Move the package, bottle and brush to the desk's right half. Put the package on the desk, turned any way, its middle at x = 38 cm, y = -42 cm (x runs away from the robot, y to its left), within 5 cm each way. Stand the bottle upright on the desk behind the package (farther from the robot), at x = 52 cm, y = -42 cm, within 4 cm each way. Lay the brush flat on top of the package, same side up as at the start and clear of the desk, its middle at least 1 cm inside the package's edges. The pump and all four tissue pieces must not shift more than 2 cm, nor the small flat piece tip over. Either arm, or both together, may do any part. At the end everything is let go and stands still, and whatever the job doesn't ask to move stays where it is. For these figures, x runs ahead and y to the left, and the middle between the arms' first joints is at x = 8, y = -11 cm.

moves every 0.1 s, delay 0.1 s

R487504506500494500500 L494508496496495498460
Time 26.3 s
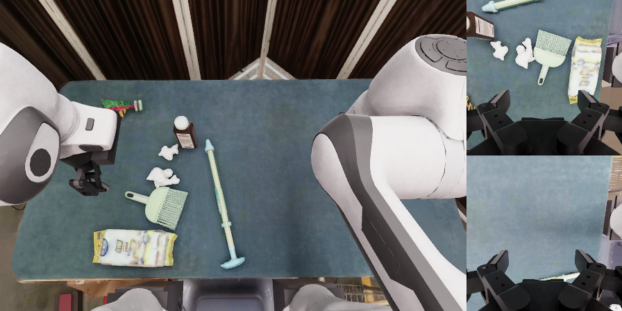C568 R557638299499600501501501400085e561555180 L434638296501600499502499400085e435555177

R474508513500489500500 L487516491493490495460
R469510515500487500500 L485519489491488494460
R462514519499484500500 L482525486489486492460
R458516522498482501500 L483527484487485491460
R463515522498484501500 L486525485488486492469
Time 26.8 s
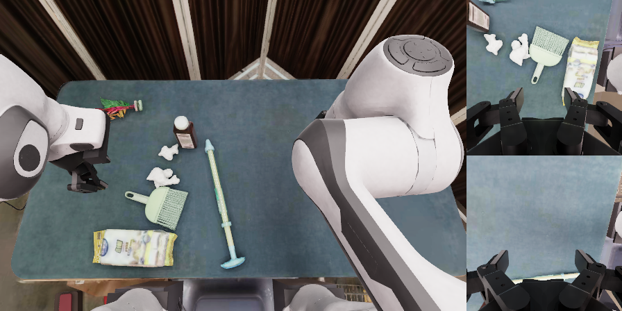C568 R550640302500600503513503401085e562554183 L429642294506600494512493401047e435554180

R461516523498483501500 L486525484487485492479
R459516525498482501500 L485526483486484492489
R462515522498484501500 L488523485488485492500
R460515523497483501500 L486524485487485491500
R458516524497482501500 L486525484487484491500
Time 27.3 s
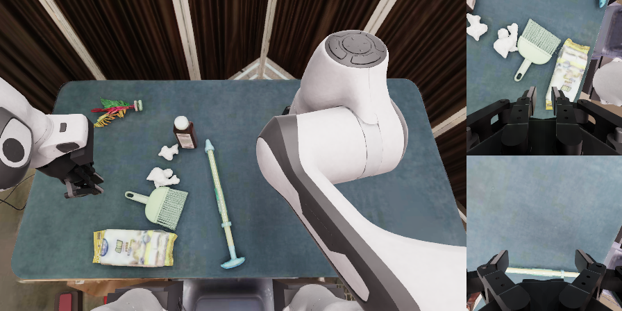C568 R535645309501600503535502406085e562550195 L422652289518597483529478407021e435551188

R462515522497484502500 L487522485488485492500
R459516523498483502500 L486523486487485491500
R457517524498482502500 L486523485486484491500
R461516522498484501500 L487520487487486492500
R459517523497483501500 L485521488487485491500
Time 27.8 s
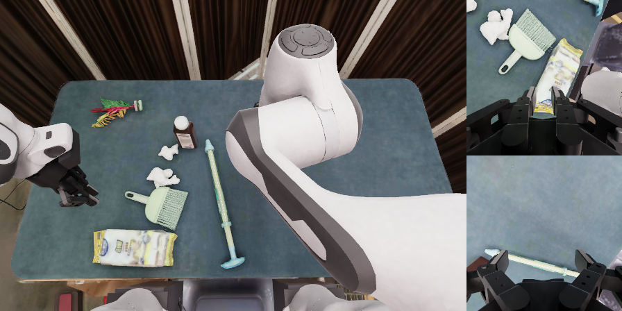C568 R522648315500600503553502415085e560547206 L416660283530592475542464416021e433549197

R457517524497482501500 L484521489486484491500
R462516522498484501500 L486518490487485491500
R460517524498483501500 L485520489487485491500
R458518524498482500500 L484522489486484491500
R462516523498484500500 L486519491487486492500
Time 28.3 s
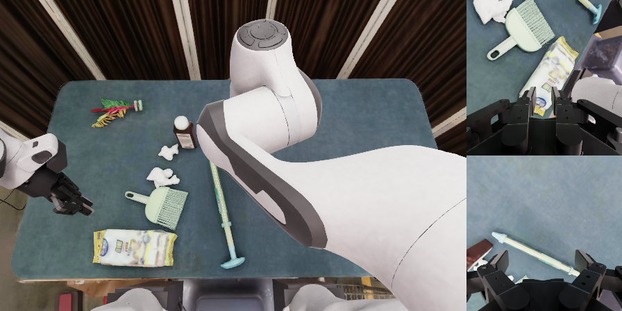C568 R510652321499600502567502426085e556547217 L411667279541586471550452428021e430547207

R460517524498483500500 L484520490487485491500
R459518526499482500500 L483521490486484490500
R465517524499483499500 L485519491487486491500
R463519525499482499500 L483521490487485491500
R461519526499481498500 L483523490486485490500
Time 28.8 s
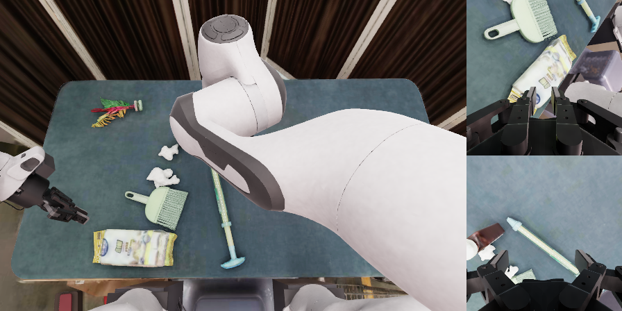C568 R496656327498600500582502442085e551549230 L404676274555578469557438447021e424548221

R464518525500483499500 L485520492488486491500
R461518526500483499500 L483521491487486490500
R459519527500482499500 L482522491487485490500
R464517525499483499500 L484520492488487490500
R461518526499482499500 L482522491488486490500
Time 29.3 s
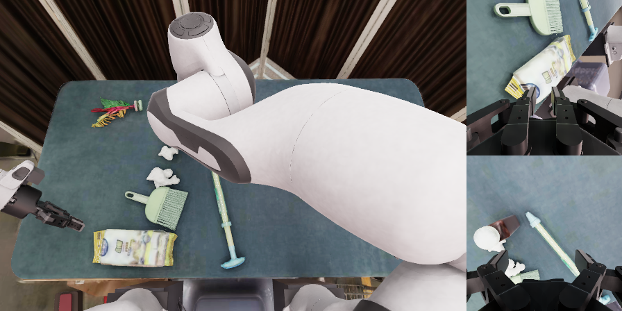C568 R482661334499600501592502460085e545553241 L398683270567568470559427466021e417552235

R463519525499483499500 L483522492489486490500
R465518523499484498500 L484520493490487491500
R474515518499488498500 L488515495492491492500
R478513515499489498500 L490512496493492493500
R482511513498490498500 L492510498494493493500
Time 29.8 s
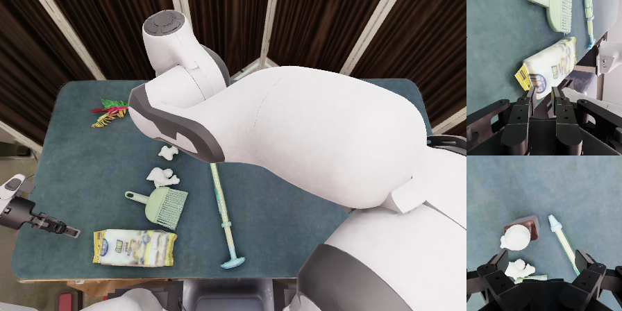C568 R472664340498600501597502474085e541557250 L393690266575561473558421482021e411558245

R484509512498491498500 L493509498495493494500
R485509511498492498500 L493508498495493494500
R487509510499493498500 L494506498496494494500
R488509508499493498500 L495505499496494495500
R489509507499493497500 L495505499497495495500
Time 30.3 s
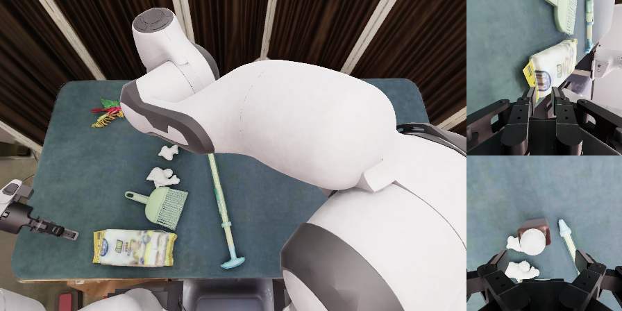C568 R466666343498600501598502482085e538561255 L391693265579556475556418490021e406562250

R490508507498494497500 L496504499497495495500
R490508507498494498500 L496504499497495495500
R492507506498495498500 L497503500497496496500
R495507505499496498500 L498502501498497496500
R498506503499497498500 L500500502498497497500
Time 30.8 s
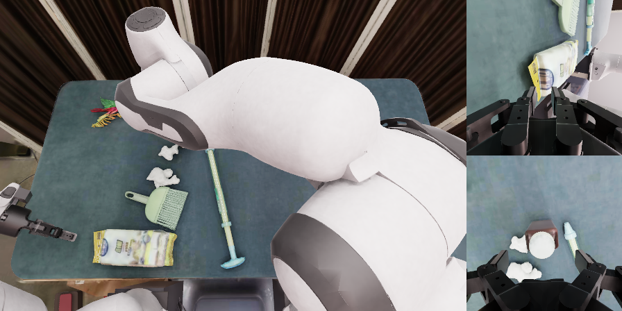C568 R463667344498600501599502487085e536562257 L389695264581554476554416494021e404564252

R499506502499498498500 L501499502499498497500
R499505502499498498500 L501499502499498497500
R499505502499498498500 L501499502499498497500
R499505502499498498500 L501499502499498497500
R499505501499498498500 L501499501499498497500
R499505501499498498500 L501499501499498497500
R499505501 L501499501499498498500
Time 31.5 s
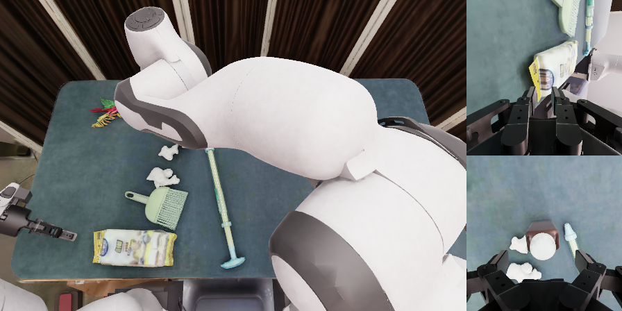C568 R463667345498600501599502488085e536563258 L389695264581553476554416495021e403565253

R499504501
R499503501
R499503501
R499502501
R500502501
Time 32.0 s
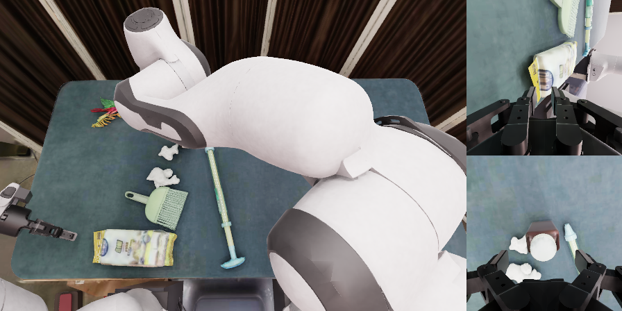C568 R463668345499600501599501489085e536563258 L389695265582552477553415495021e403565253

hold
hold
hold
hold
hold
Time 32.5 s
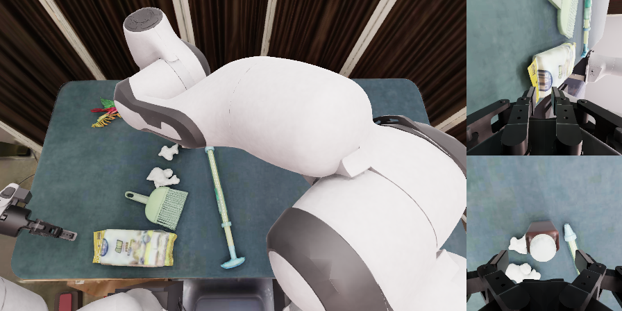C568 R463668345500600500599501489085e535564259 L389695265583552477552415496021e403565254

hold
hold
R500509499500496500500 L506514498
R502519499500492500500 L511527497
R502519499500493500500 L511527496
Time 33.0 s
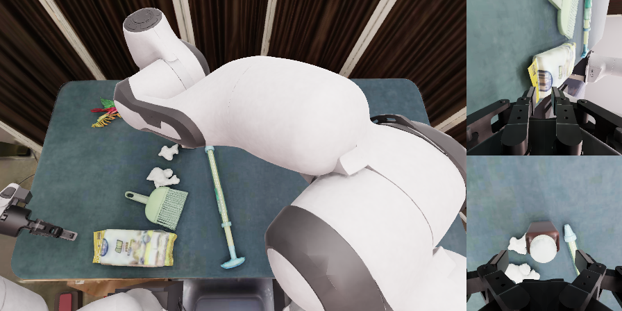C568 R463670345500600500600500492085e535565260 L390696265583551478552414497021e402566255

R501523500500495500500 L515532494
R500523501 L517532493502502501500
R500518501 L515526494503502501500
R500519501 L516518494503502502500
R500518501 L515512494503502502500
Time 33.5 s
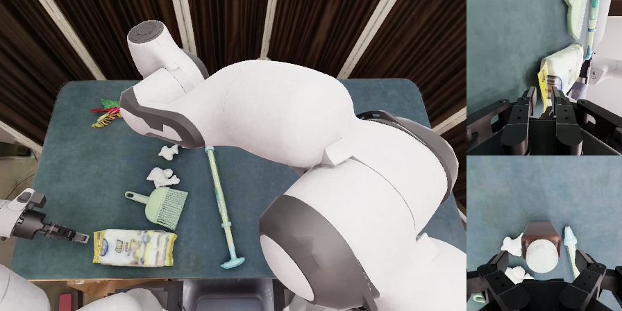C568 R463677345502600498600498497085e534567262 L395704263584549477550413499021e401570259

R500517501502500502500 L514508495503502503500
R501513500 L511506496504502503500
R501512500 L511504497504502503500
R502511500 L511503498504502503500
R502511500 L512503498504502503500
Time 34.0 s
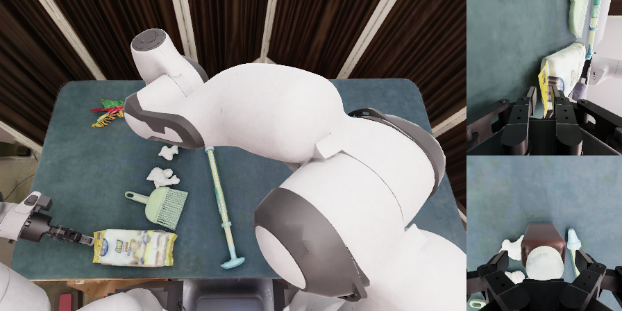C568 R463682345501600498600499497085e533569264 L397705262585548477550413500021e401571259

R502511500 L512502498504502503500
R503509500 L511502498504503503500
R503508500502501501500 L511501498504503504500
R503508500502501501500 L511501498504502504500
R503506500502502501500 L509501499504502504500
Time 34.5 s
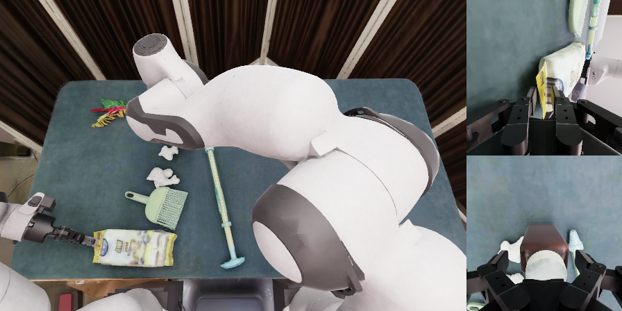C568 R463685345501600498600499498085e533570265 L399706261585548477549413500021e401570259

R503504500503502502500 L508500499504502504500
R503503500503502502500 L506500499504502504500
R503502500503502501500 L506501500504502504500
R504501500 L505501500504502503500
R504501500 L505501499504502503500
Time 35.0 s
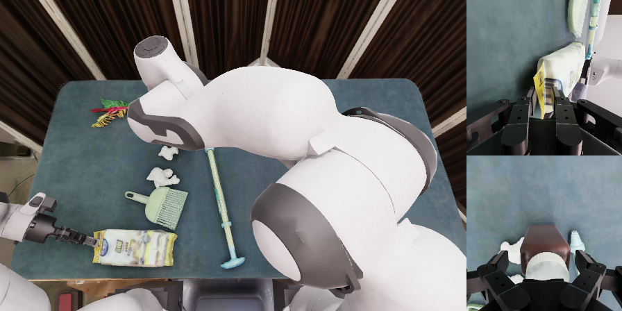C568 R462686345501600498600499498085e532570265 L400706261584548477550413499021e402570259

R504501500 L505501499504502503500
R504501500 L505501499504502503500
R504501499 L505501499504502503500
R503499498 L505501499504502503500
R502497497 L505500500503502503500
R501496497 L504499500502501502500
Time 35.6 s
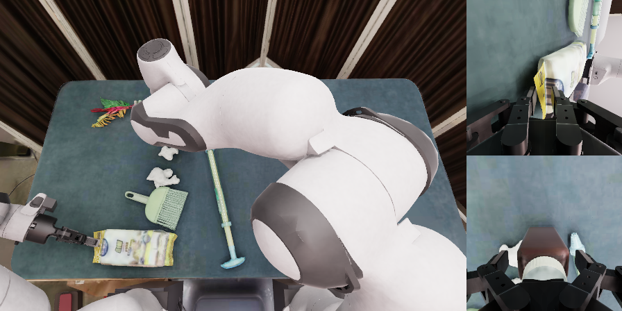C568 R463687346500600500600500497085e533570265 L401706261584550477551414497021e402569259

R501495498 L503499501
R501495498
R501495499
R501496499500500500460 L500501500500500501479
R501496499500500500460 L500500500500500501479
